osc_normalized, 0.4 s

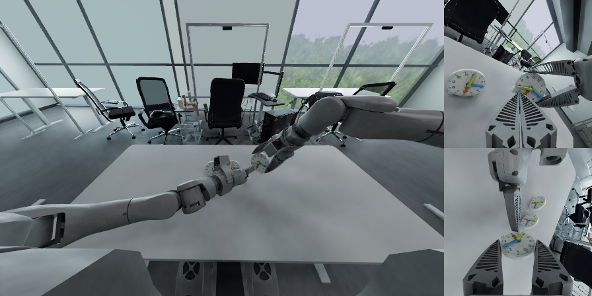R 337 -158 165, 37 30 -88, 75 47 47, 95. L 321 -118 134, 64 -70 -32, -36 -63 68, 0. Base. Camera -115 25 576, 81 0 -59, 0 -100 0

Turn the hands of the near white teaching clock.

[0.000, 0.000, 0.000, 0.000, 0.000, 0.000, -0.14, 0.024, -0.011, 0.006, 0.001, -0.004, -0.004, 1.00, 0.000, 0.000, 0.000]
